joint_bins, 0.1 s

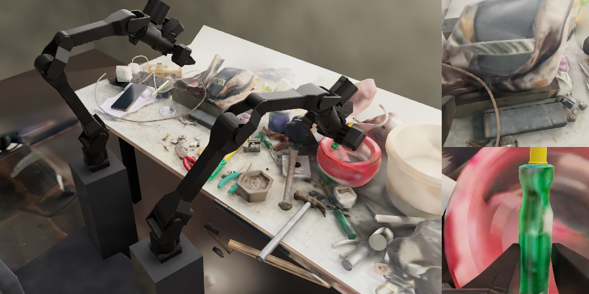R joints -5 132 121 -42 -7 -8, 591 -255 129, 60 6 -80, 9 -100 0, 15. L joints 0 70 73 -43 0 0, 354 220 282, 76 0 -65, 0 -100 0, 86. Camera -316 -891 872, 48 65 -59, 81 -59 0

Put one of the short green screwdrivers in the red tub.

128 132 131 128 128 129 0 128 128 128 128 128 128 255
